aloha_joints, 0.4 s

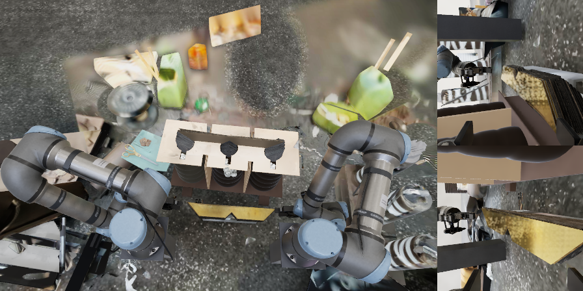R joints -111 -175 -135 0 149 -45, 180 -267 -254, 0 92 -39, 0 -39 -92, 88. L joints -17 -170 -135 -38 75 265, 187 215 -235, -2 -96 -28, 1 28 -96, 87. Camera -122 1 1061, 45 3 -89, 5 -100 -1
[-0.299, -2.965, -2.360, -0.671, 1.301, 4.628, 0.99, -1.944, -3.059, -2.356, -0.004, 2.602, -0.789, 1.00]

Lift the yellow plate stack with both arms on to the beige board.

[-0.292, -3.054, -2.281, -0.708, 1.296, 4.622, 1.00, -1.934, -3.104, -2.305, -0.018, 2.602, -0.787, 1.00]
